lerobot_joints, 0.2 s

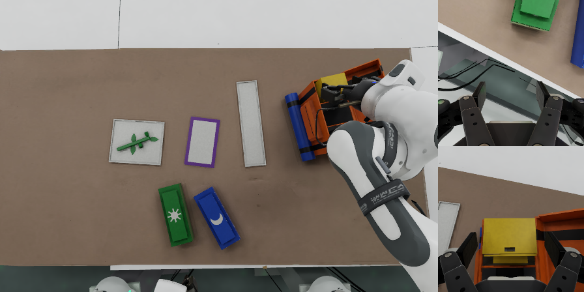R joints 41 10 -39 -116 25 158 -26, 711 -347 211, 58 12 -80, 21 -98 0, 87. L joints -33 -48 -32 -157 -25 113 -71, 145 117 155, 1 0 -100, 47 -88 0, 64. Camera 450 -11 870, 12 1 -99, -1 -100 -1
{"right_j1.pos": 41.1, "right_j2.pos": 10.4, "right_j3.pos": -39.3, "right_j4.pos": -116.3, "right_j5.pos": 24.6, "right_j6.pos": 158.4, "right_j7.pos": -25.7, "right_grip.pos": 99, "left_j1.pos": -33.5, "left_j2.pos": -48.0, "left_j3.pos": -32.3, "left_j4.pos": -157.1, "left_j5.pos": -24.8, "left_j6.pos": 112.8, "left_j7.pos": -71.4, "left_grip.pos": 73}

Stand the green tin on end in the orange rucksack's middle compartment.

{"right_j1.pos": 42.8, "right_j2.pos": 6.6, "right_j3.pos": -40.6, "right_j4.pos": -119.0, "right_j5.pos": 20.4, "right_j6.pos": 158.1, "right_j7.pos": -23.2, "right_grip.pos": 100, "left_j1.pos": -33.5, "left_j2.pos": -48.0, "left_j3.pos": -32.3, "left_j4.pos": -157.1, "left_j5.pos": -24.8, "left_j6.pos": 112.8, "left_j7.pos": -71.4, "left_grip.pos": 73}
